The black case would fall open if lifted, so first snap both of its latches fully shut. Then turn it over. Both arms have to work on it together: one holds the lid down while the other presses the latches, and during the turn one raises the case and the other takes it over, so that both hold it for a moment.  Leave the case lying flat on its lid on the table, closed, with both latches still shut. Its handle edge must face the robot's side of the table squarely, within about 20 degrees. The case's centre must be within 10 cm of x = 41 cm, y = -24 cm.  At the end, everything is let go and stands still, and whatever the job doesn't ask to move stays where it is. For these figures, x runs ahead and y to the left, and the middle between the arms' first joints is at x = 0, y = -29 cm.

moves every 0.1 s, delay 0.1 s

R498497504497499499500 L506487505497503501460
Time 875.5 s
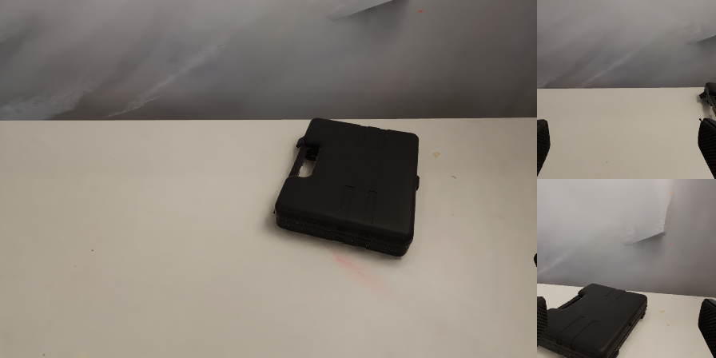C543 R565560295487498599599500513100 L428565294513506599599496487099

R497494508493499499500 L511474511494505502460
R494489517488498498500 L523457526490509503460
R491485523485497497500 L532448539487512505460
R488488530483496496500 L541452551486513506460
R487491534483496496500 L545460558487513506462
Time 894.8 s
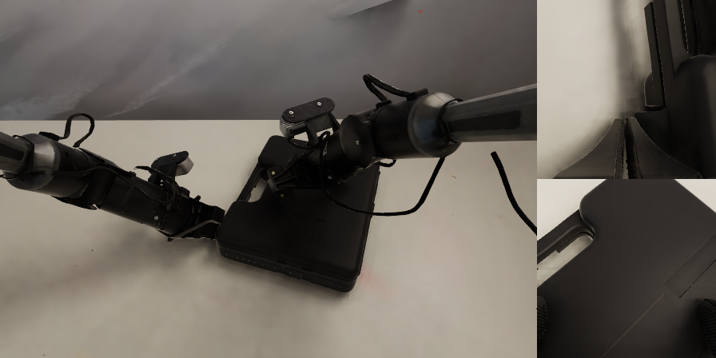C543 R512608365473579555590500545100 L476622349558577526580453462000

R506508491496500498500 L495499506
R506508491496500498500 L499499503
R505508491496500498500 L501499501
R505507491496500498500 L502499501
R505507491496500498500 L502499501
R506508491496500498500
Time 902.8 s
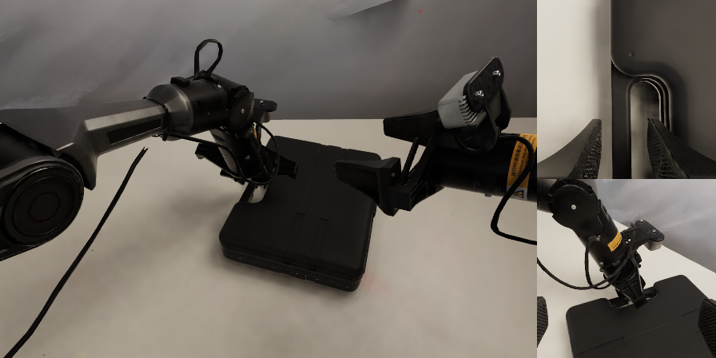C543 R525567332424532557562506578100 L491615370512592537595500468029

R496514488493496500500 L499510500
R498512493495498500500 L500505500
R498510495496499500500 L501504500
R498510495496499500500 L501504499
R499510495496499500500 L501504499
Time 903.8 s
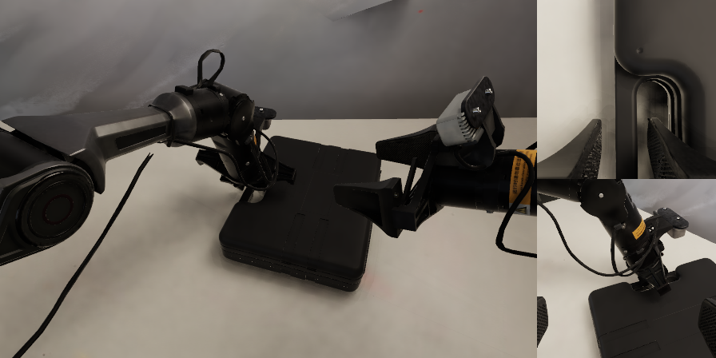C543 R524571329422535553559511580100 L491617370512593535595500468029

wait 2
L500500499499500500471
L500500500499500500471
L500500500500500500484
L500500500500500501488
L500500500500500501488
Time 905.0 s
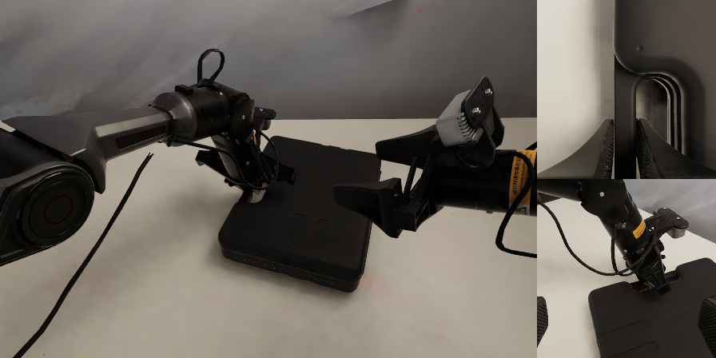C543 R524571329422535553559511580100 L491617370512593535594500467013

L497461489511524515490
L498454489513527516490
L498451490515529517490
L498450492516529516490
L498450495517528515490
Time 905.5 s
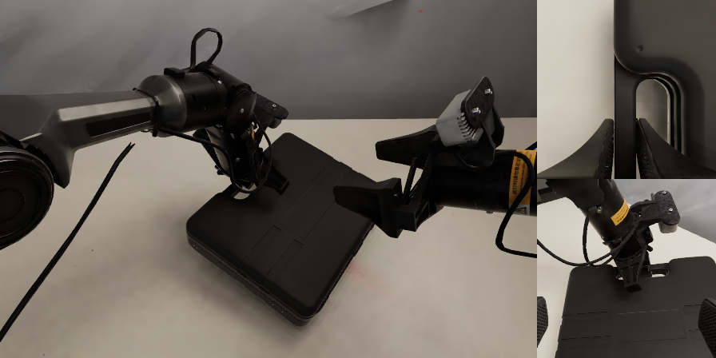C543 R524571329422535553559511580100 L488605363505591541575524438013

L500450498518527513490
L503451501520527511490
L505451503522527510490
L507451505523527508490
L509451506524527507490
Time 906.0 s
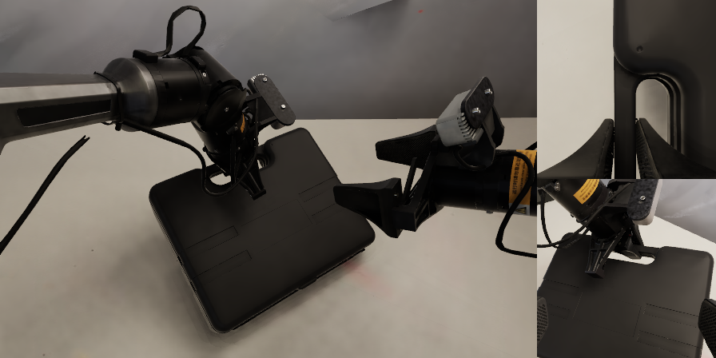C543 R524571329422535553559511580100 L486594362506584554545546423013

L511451507525527506490
L512451507526527504490
L513453507527527503490
L513454506527528501490
L511455506527527500490
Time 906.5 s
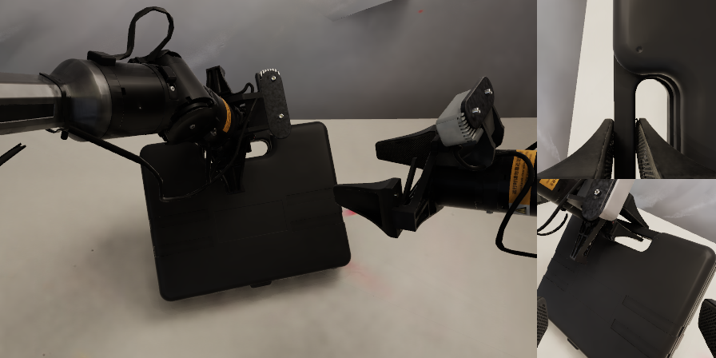C543 R524571329422535553559511580100 L489584363522569569513568428013

L509456505527527499490
L509459503528527497490
L509461500528528496490
L507465497527528495490
L506469494526528494490
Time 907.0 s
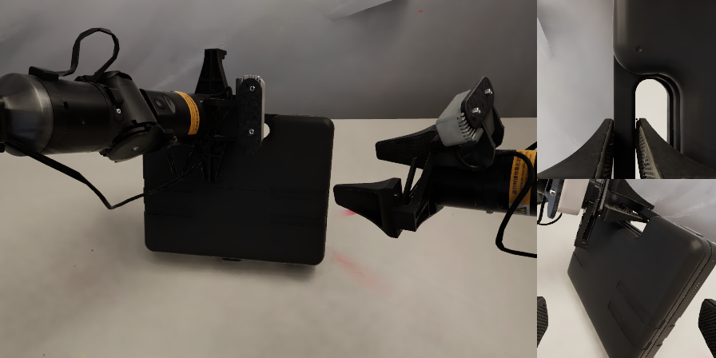C543 R524571329422535553559511580100 L491575364548547574493586450013

L503473489525528493490
L502477485524528492490
L501481483521526491490
L500484481519524491490
R491506506 L499487482515519492490
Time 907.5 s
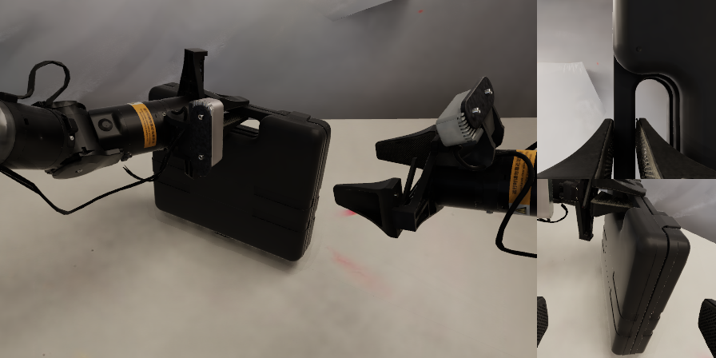C543 R524571329422535553559511580100 L490570361577521561489597481013

R482512512 L499488483511515493490
R471519521 L501489488508510495490
R464522529 L502490491505506497490
R464523531 L503490493504504497490
R466521529 L503490494503503498490
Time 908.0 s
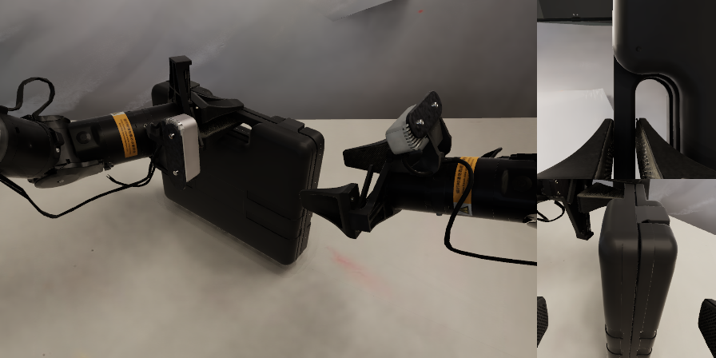C543 R514578335421535551558513580100 L489570358583513554492599488013

R479512520 L503490494503503498490
R490504511 L503490494503503498490
R498500505 L503491495503503498490
R499498504 L502492496502502498490
R499498503 L501492498
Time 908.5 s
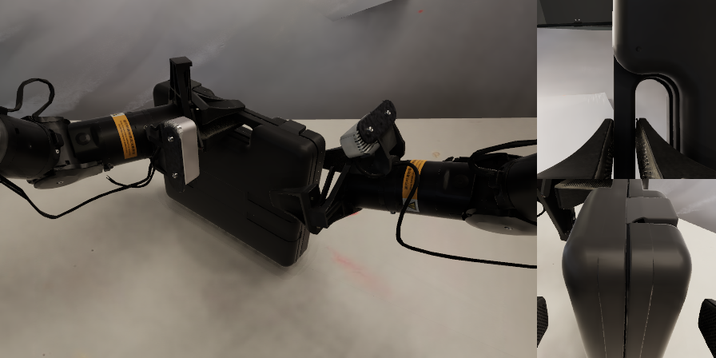C543 R507583340422535552559513580100 L490569357584513552491599490013

R499498503 L500493499
R500499502 L500493500
L500494500
L500494500
L500494500
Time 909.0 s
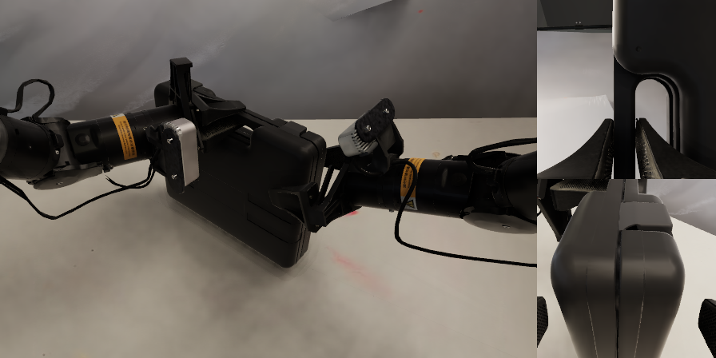C543 R507583341423535553559511580100 L490569356585512552491599491013

L500495500
L500497501
hold
hold
hold
R496499500500500501460
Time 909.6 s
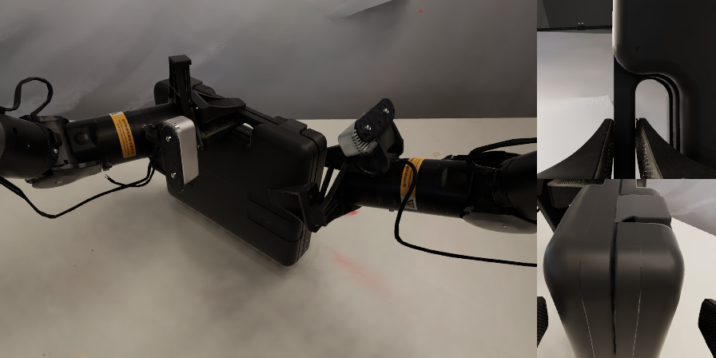C543 R507583341423535553559511580100 L490568356585511551492599491013

R492499500500500501460
R493499500500500501460
R497500500500500500460
R499501500500500500460
R500501500500500500460
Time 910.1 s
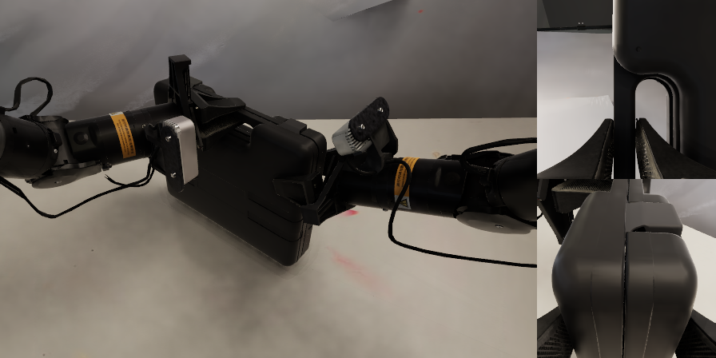C543 R505582341422534553559511580057 L490568356585511552492599491013

R500502500500500500460
hold
hold
hold
L500503501499500500518
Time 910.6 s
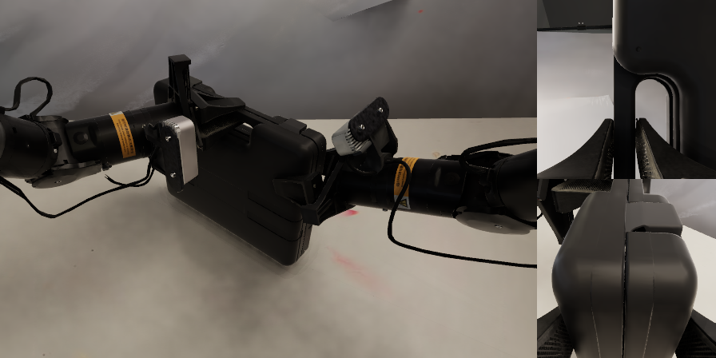C543 R505582341422534553559511580057 L490568356585511552492599491013

R500501499 L500506501498500501518
R499500499 L494506497498500501514
R499495500 L488507493
R499493500 L474505484
R500492500501500502490 L462503477
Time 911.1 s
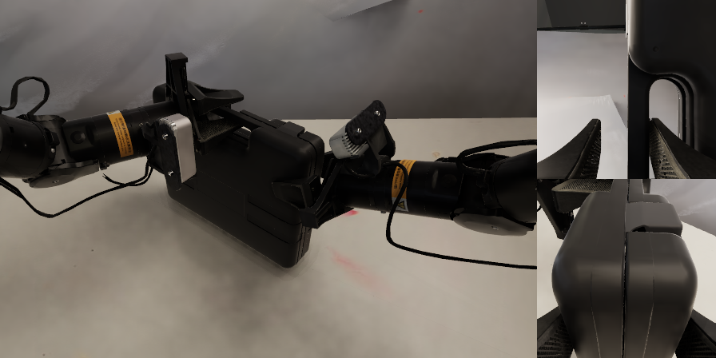C543 R504584340422535552558510581057 L489567356585510551493599491030

R502491502504500500490 L451499472499496503500
R505492503507499499490 L446496469499493503500
R505491503513497496490 L441494467499485503500
R504488501519494493490 L439504464496479506500
R504488500525491490490 L438509465495473508500
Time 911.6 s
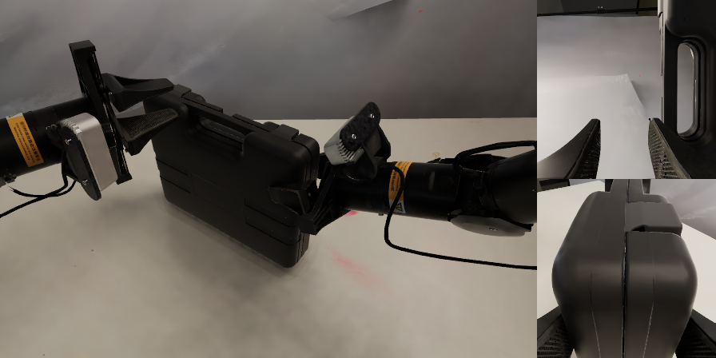C543 R504584339422535551554499584057 L466556343578505562497600496030

R503486499528490489490 L435509469495469508500
R503489499531488488490 L438511474494468508500
R501491499532487488490 L442513476493469507500
R501495499533487488490 L455517483492474505500
R500498498533487488490 L464521488491480504500
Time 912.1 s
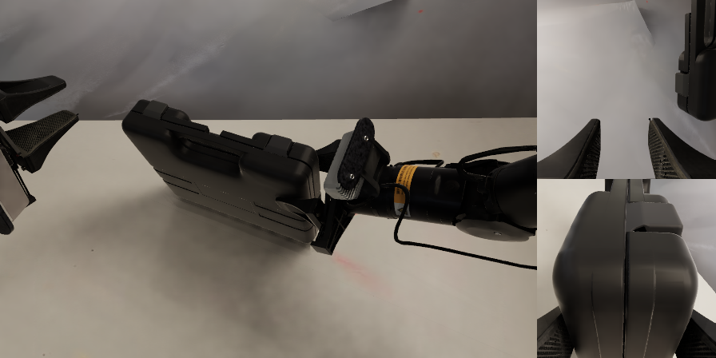C543 R505585339420533550538463585057 L446548332552504585493600499030

R500499498533487488490 L477525495491487503500
R501498500532487489490 L485528498490492503500
R502498501531488490490 L490529500490495503500
R502499501531488490490 L492530500490496503500
R501501501531487489490 L493530500491496503500
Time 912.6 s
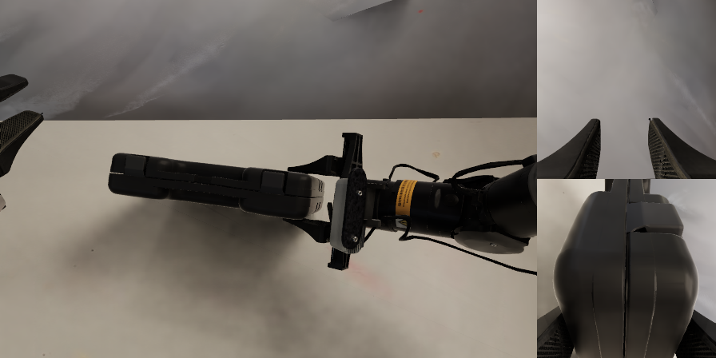C543 R505590338417531547510425566057 L441546330542504591494600499030

R501503501531487489490 L493530500491496504500
R501505502531487489490 L494524501492497503500
R501507502531487488490 L496515501495498502500
R501506503528489489490 L499509501497500501500
R501505503525490491490 L501507500
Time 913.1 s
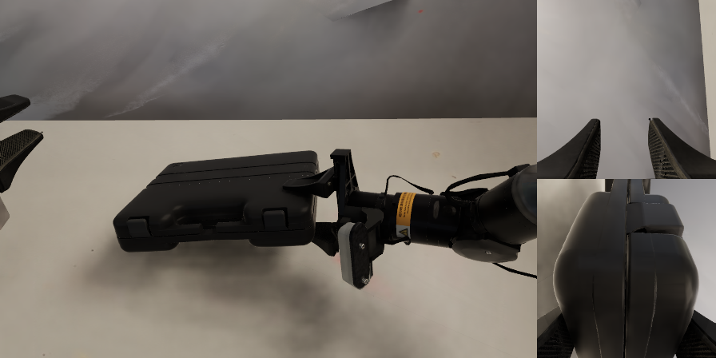C543 R505596338414529542483406529057 L439552330538511592492599492030

R501504502519492493490 L501504500
R501503502515494495490
R501502501509496497490
R501501501506497499490
hold
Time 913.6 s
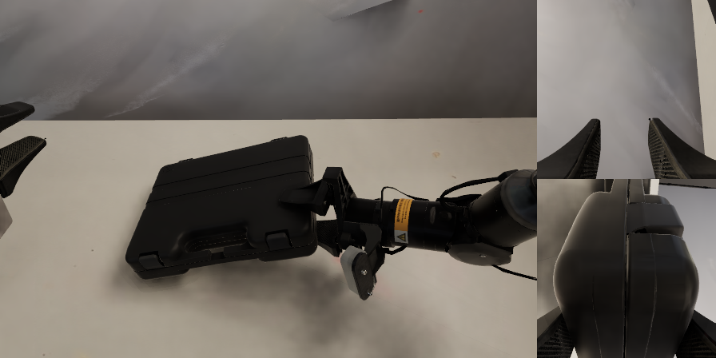C543 R505599338413528540470405503057 L439554330538513592491599490030

R501498501
R501497501 L501498500
R501497500 L501498500
R501497500
R501496500
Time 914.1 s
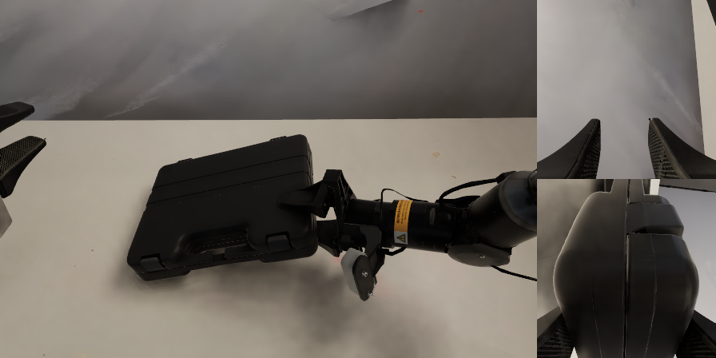C543 R505600338413528540470405501057 L439554330538513592491599490030

R501497500
R501497500
R500497500
R500497500
R499497500
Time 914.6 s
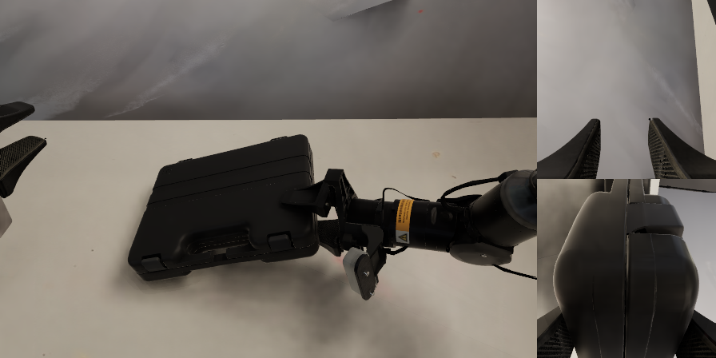C543 R505600338412528540470405502057 L439554330538513592491599490030

R499498500
R499498500
R499498500
R500498500
R499498500
R499498500
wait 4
R499500500500500498540
R499503500499500495540
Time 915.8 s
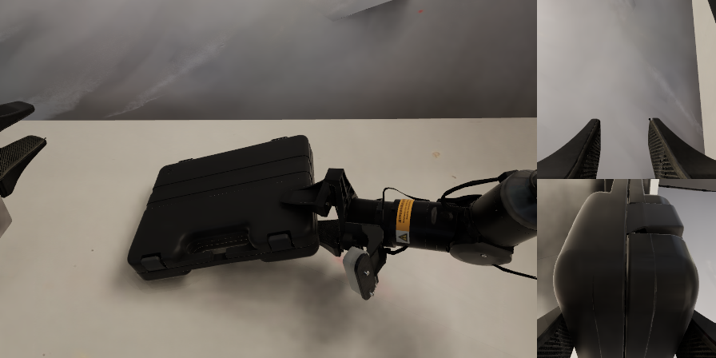C543 R505600338412528540471404502059 L439554330538512592491599490030

R500512501499500490536
R501521501500500486517
R501525501500500482500
R501526500500500480500
R504523500500500480500
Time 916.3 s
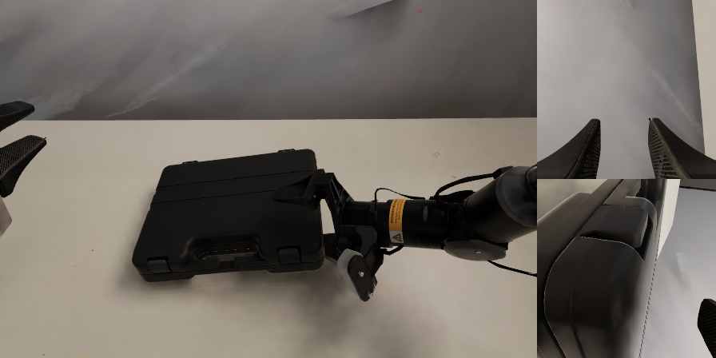C543 R505604338416539539460408505099 L439554330538512592491599490030

R508520500500500482500
R514514500500500486500
R519510500501500489500
R527505500501500493500
R536502499501500495500
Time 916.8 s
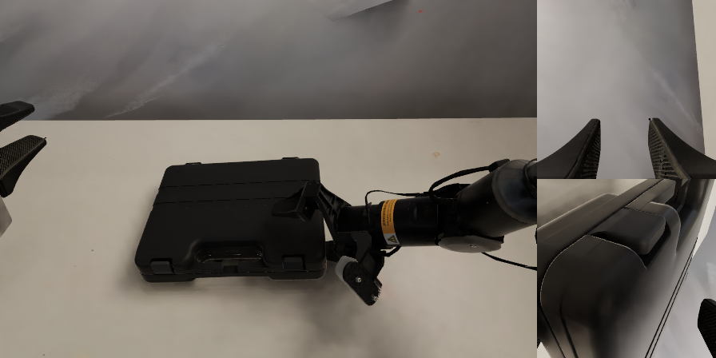C543 R509609338423552538445416504099 L439554330538512592491599490030

R545492497500500495500
R548480494500500496500
R543476492499500497500
R538480491498500496500
R524493492497500496500
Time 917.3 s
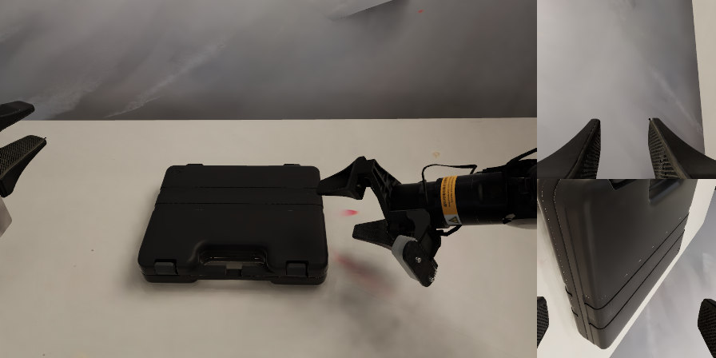C543 R523599338424551540445416503099 L439554330538512592491599490030

R514503494498500496500
R507509496498500496500
R505509498499500496500
R505509498499500496500
R505509499500500497500
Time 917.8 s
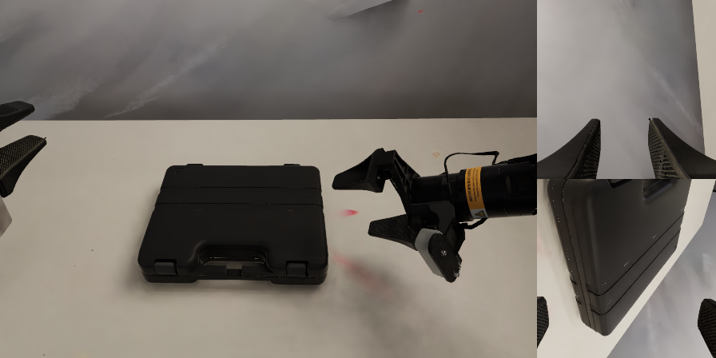C543 R527596337424552538445417504099 L439554330538512592491599490030

R504508499500501497500
R504507500500501497500
R504507500
R502504500
R501503499
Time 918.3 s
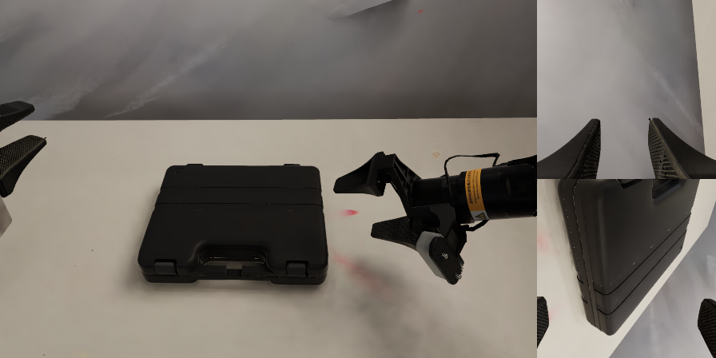C543 R528597337425554538443418503099 L439554330538512592491599490030

hold
hold
hold
hold
hold
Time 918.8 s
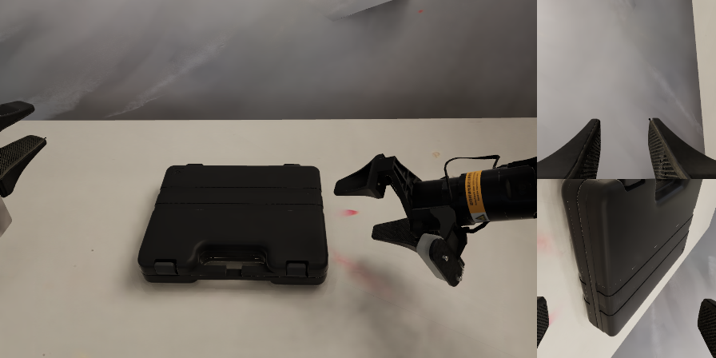C543 R528598336425554538442418503099 L439554330538512592491599490030

hold
hold
hold
hold
hold
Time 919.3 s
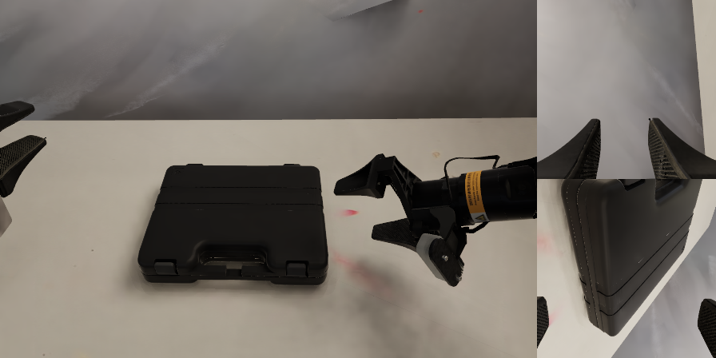C543 R528598336425554538442418504099 L439554330538512592491599490030

hold
hold
hold
hold
hold
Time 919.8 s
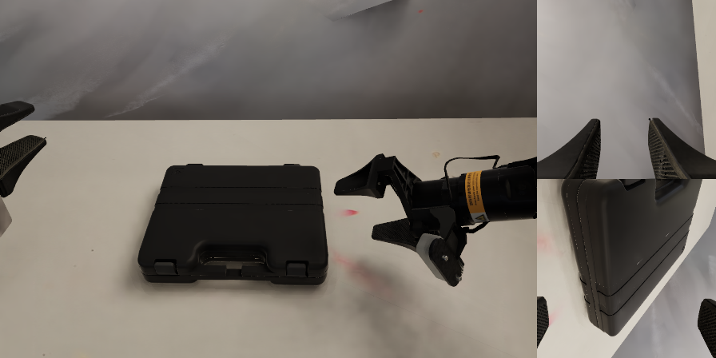C543 R528598336425554538442418504099 L439554330538512592491599490030

done
